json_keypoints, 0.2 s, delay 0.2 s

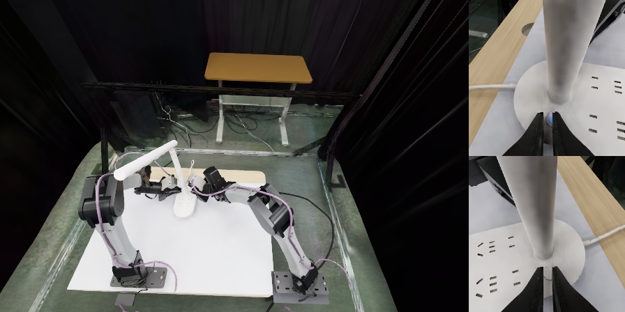R 361 156 56, 20 79 -58, 97 -26 -2, 7. L 368 233 44, 23 -80 -56, -97 -26 -3, 7. Camera -87 -34 904, 62 0 -78, 3 -100 3
{"right": {"points": [336.8, 61.7, 126.1, 347.5, 159.7, 56.4, 373.9, 152.6, 55.8]}, "left": {"points": [340.4, 328.4, 111.5, 354.7, 229.3, 44.0, 381.1, 236.4, 44.7]}}

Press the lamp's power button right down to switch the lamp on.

{"right": {"points": [337.6, 62.8, 127.9, 349.5, 162.3, 60.5, 375.6, 155.3, 60.2]}, "left": {"points": [335.9, 325.4, 95.6, 345.8, 225.9, 27.9, 372.1, 232.7, 27.2]}}
